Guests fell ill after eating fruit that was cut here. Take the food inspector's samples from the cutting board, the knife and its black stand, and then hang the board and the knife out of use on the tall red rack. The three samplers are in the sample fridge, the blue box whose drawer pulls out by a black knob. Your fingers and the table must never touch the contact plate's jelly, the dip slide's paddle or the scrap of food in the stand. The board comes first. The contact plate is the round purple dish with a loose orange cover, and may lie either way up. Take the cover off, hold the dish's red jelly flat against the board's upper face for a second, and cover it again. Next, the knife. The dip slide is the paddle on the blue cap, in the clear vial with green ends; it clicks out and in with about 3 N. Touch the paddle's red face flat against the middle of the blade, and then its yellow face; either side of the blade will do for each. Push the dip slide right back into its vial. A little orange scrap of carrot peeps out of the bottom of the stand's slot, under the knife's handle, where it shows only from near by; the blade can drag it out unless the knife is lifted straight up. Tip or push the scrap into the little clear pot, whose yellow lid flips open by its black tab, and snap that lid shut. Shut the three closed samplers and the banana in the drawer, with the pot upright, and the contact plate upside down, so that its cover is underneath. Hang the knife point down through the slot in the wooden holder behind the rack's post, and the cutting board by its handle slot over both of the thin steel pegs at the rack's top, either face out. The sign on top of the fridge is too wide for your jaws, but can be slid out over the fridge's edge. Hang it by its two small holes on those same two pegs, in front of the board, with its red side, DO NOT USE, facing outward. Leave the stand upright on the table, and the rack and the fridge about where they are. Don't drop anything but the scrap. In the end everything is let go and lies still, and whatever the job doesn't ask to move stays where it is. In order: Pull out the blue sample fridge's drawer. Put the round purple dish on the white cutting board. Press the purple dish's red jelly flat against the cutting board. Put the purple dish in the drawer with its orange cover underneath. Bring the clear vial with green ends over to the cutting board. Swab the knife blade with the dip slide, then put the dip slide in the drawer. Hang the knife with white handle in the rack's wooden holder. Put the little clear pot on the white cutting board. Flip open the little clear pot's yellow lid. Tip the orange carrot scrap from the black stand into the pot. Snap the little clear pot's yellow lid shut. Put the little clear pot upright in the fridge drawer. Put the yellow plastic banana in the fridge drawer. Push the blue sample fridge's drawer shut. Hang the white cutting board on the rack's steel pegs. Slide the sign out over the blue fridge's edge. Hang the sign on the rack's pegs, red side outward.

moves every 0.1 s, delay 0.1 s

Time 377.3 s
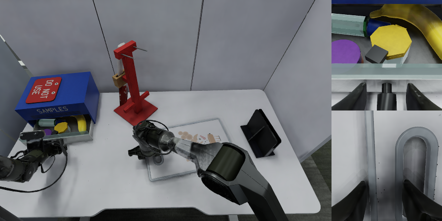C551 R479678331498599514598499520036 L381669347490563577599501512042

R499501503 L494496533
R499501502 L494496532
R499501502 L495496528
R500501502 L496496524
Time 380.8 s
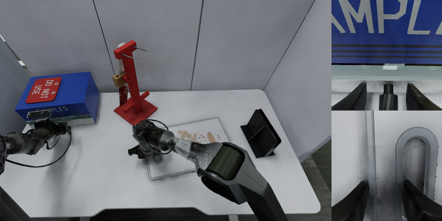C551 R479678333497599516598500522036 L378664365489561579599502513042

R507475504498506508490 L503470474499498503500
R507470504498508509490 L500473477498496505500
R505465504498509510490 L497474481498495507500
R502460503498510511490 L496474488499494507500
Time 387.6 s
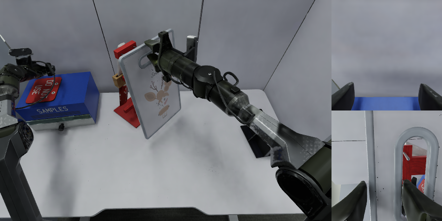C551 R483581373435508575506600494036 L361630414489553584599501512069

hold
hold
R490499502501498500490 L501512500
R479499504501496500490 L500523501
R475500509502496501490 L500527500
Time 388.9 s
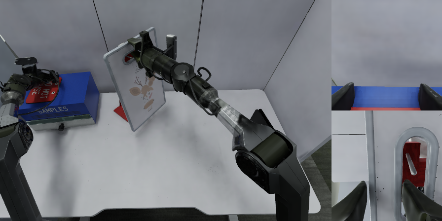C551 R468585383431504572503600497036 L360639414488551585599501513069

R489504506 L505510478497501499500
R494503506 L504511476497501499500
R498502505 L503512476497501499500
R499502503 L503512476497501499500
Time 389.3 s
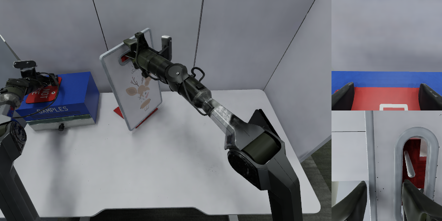C551 R464586384430503571502600498036 L362639407488551585599501513069

R500501502 L503512476497501499500
R500502502 L504513475497501499500
R500501502 L504513475497501499500
R500501502 L503512482497501499500
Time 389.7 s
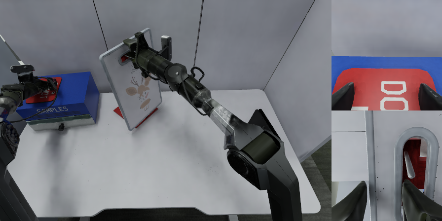C551 R464586384430503572502600498036 L363639401488551585599501513069

R500501502 L502512488497502499500
R501501502 L501512493497502499500
L501512494497501499500
L501506495497501499500
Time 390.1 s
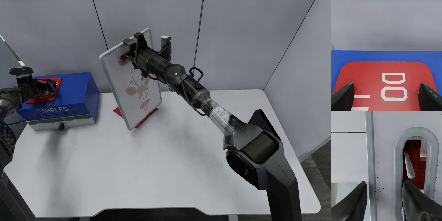C551 R464586384431503572502600498036 L363639399488550585599501513069

L501500497497501499500
L501495499497501499500
L500489500
L501485500
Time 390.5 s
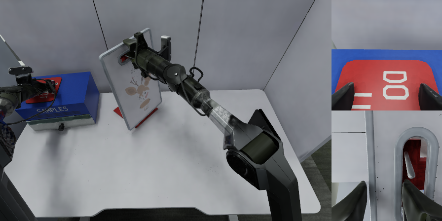C551 R464586384431503572502600498036 L363638399488553584599502513069

L501484499
L501484498
L501482497
L501481498
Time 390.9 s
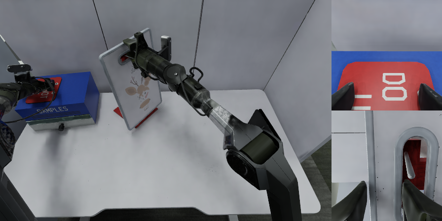C551 R464586385431503572502600498036 L363636399489554583599501512069

L501480498
L501481498
L501484498
L501487499
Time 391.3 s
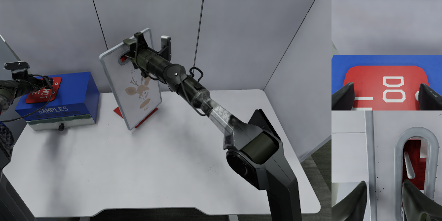C551 R464586385431503572502600498036 L363633398489554583599501512069

L501489499
L501490499
L501490499
L501490499
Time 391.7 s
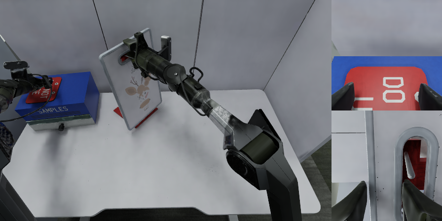C551 R464586385431503572502600498036 L363633398489554583599501512069

L501492500
L500495500
L500498500
hold
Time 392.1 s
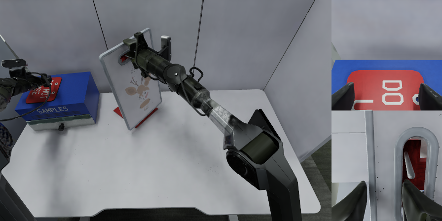C551 R464586385431503572502600498036 L363631398489553584599501512069

hold
R500501500500500500515 L498503514497497500460
R500501500500500500515 L495506529494494499460
R499501500500500500514 L495509529493494499474
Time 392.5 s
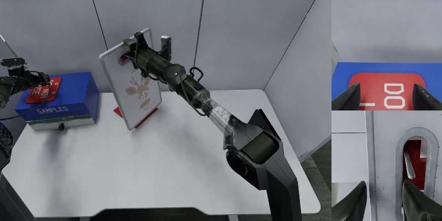C551 R465585385432501573501600499048 L361628402486553583599501515037

R507507489497499497500 L499519531491494498493
R515509481495499496500 L500522530491494497500
R516509481495499496500 L500520526492495497500
R514510482495499496500 L502520515494497498500
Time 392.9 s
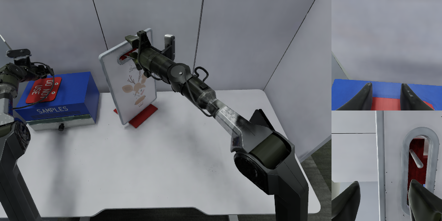C551 R468584380432505573503600497050 L359632412482560578598501522030

R512511484495499496500 L503518506496498499500
R511511486495499496500 L503515504
R509511488495499497500 L503513504
R507516491495499496500 L503512504
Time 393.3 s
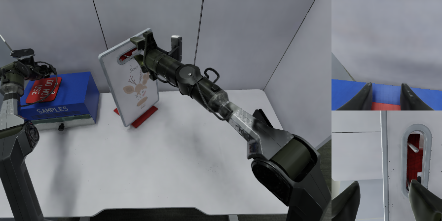C551 R473581375432506573504600495050 L359634412481563575597501523030

R505520494495499496500 L503512504
R502521497495499496500 L503514504
R500520499496499497500 L503516504
R498519501496499497500 L503517504
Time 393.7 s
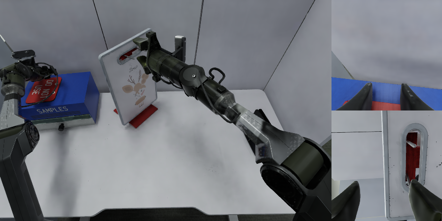C551 R474581373432508573505600494050 L359637412481563575597501524030

R498519501496499497500 L504513505
R498518501496499497500 L504509505
R498518501497499497500 L505505505
R498516501497499498500 L505505504
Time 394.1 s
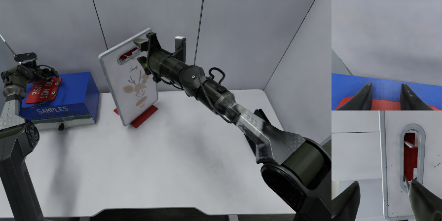C551 R475582373433509573506600493050 L359639412480564575597501524030

R497513500498499498500 L505506504
R497509500 L505505504
R497506500 L504503503
R498505500 L503503502
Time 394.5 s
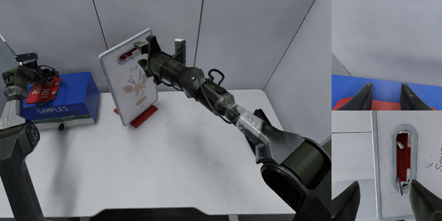C551 R474585373433511573507599491050 L360639413481563575597501523030

R498503500 L501504501
L500502500
hold
L499502500
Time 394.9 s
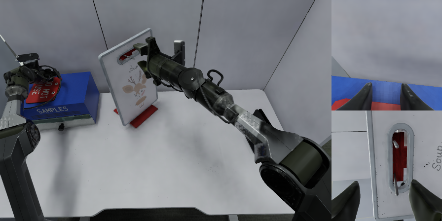C551 R474586373432512573508599491050 L360639413481563576597501523030

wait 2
L500501495498500499500
L501502490496500499500
L501502490496500499500
L502502489496500498500
L502503488495500498500
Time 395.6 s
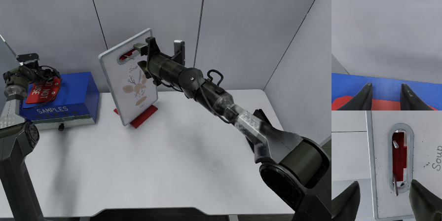C551 R474586373432512573508599491050 L361639412481564575597502523030

L502503487495500498500
L501503486494500498500
L501504485494500498500
L500504484494500498500
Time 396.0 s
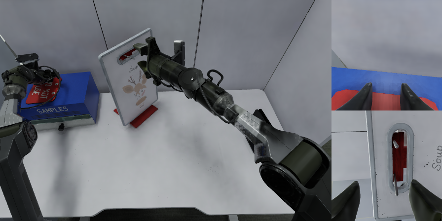C551 R474586373432512573508599491050 L362639410482566573597501522030

L499504487495500498500
L499504490496500499500
L498504492496500499500
L498504493497500499500
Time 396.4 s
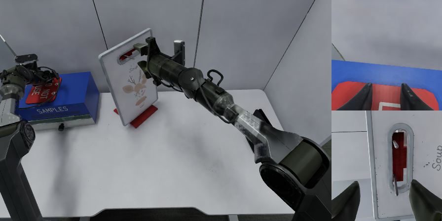C551 R474586373432512573508599491050 L362639408483567572597501522030

L498504494497500499500
L498504494497500499500
L499504494
L499503496
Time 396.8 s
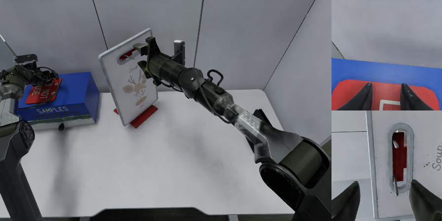C551 R474586373432512573508599491050 L362639407483568571597501522030

L499503497
L500503499
L500503499
L500503499
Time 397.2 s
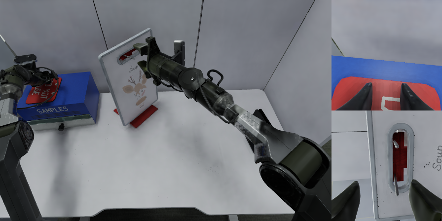C551 R474586373432512573508599491050 L362639406483569571597501522030

L500503499
L500502499
L500502500
L500502500
L500502500
L500502500
L500502500
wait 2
L500507500497500500500
L500512501494500499500
L500510501494500499500
L500510501496500499500
L501511496496500499500
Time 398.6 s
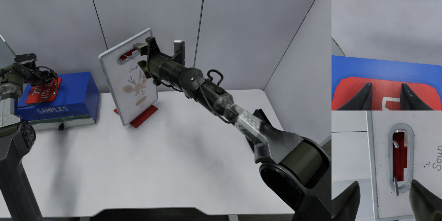C551 R474586373432512573508599491050 L361639407484571568598501522030

L502511492496500499500
L502511492496500499500
L502511491496500499500
L501511490495500499500
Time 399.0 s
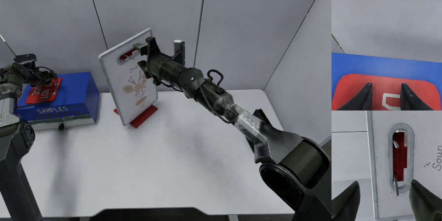C551 R474586373432512573508599491050 L362639405484572568598501522030

L501511490495500499500
L501512489495500499500
L502512488495500499500
L502512489495500499500
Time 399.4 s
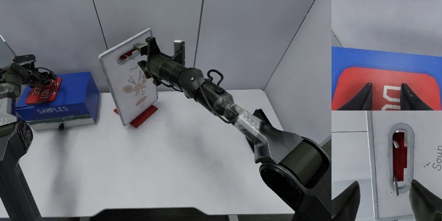C551 R474586373432512573508599491050 L362639403484573566597501522030

L501512492496500499500
L501511494496500499500
L501511496496500499500
L501511496496500499500
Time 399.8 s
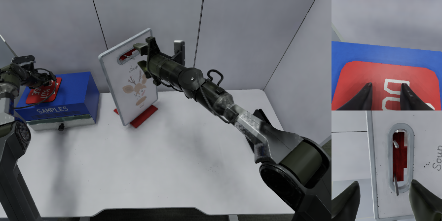C551 R474586373432512573508599491050 L362639402484574566597501523030

L501511496497500500500
L501512496497500500500
L501511497497500499500
L501510498497501499500
L501510498497501500500
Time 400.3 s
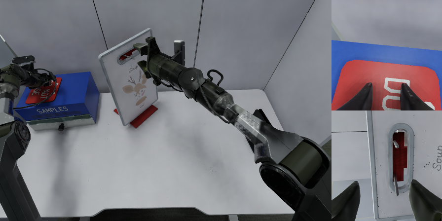C551 R474586373432512573508599491050 L362639401484574565597501523030

L501509498
L501509498
L501509498
L501509498
L501509498
L501509498
L501509498
L501509498
L501509498
L501509498
L500495502499498500500
L499482506501496500500
L497482521507497501500
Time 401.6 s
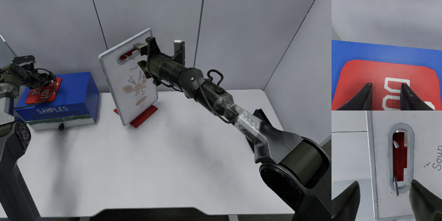C551 R474586373432512573508599491050 L362639401484575564597501523030

L496482536513498503500
L496483536515499504500
L499489530513499504500
L501495524511500503500
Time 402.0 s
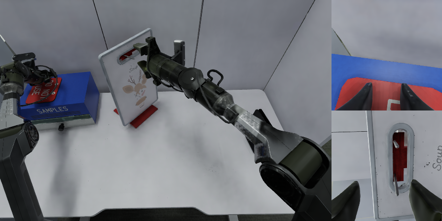C551 R474586373432512573508599491050 L360639407481572567596501526030

L502501520509501503500
L503507515507501502500
L504507511505501501500
L505506507503501499500
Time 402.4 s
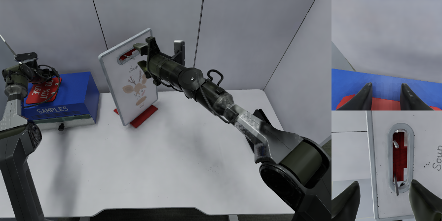C551 R474586373432512573508599491050 L358640412478566572596503526030

L507504499500500497500
L508504493498500496500
L508504488496500496500
L509505486494500495500
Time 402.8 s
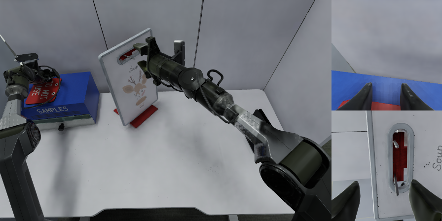C551 R474586373432512573508599491050 L359640411477565572596504526030

L509505484494500495500
L509505482494500495500
L508506480494500495500
L507506479494500495500
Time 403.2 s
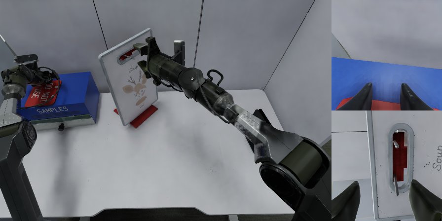C551 R474586373432512573508599491050 L360640407479569569597504525030

L505506485495499495500
L504506485496499495500
L504506485496499495500
L504505484496499496500
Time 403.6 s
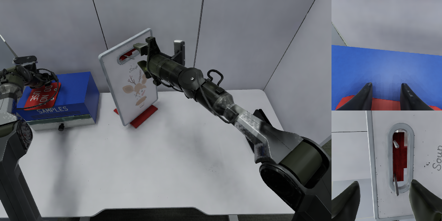C551 R474586373432512573508599491050 L361640402480572566597504525030

L503506488497499496500
L503506489497499496500
L503507489497499496500
L503506488496499496500
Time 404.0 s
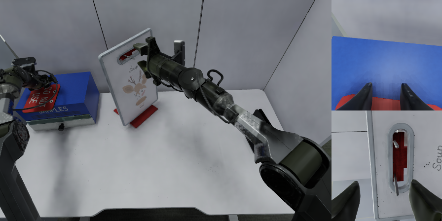C551 R474586373432512573508599491050 L362640399480574565597504525030

L503506488496499496500
L503507489496499496500
L503507491497499496500
L502507493497499496500
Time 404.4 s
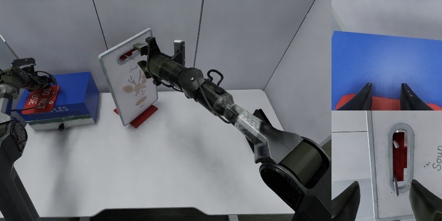C551 R474586373432512573508599491050 L362640398481575564597504525030

L502507494498499496500
L502506494498499496500
L502507494498499496500
L502506495498499496500
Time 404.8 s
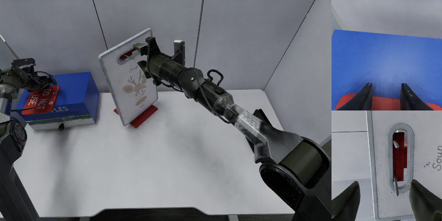C551 R474586373432512573508599491050 L362640397481575563597504524030

L502506495498499496500
L502506495498499496500
L502507495498499496500
L502507495498499496500
L502507495498499496500
L502507495498499496500
L502507495498499496500
L502507495498499496500
L502507495498498496500
R509504488498500499500 L502507492498498497500
R517508476496501498500 L503507488498498496500
R521508471496502498500 L503506488498499497500
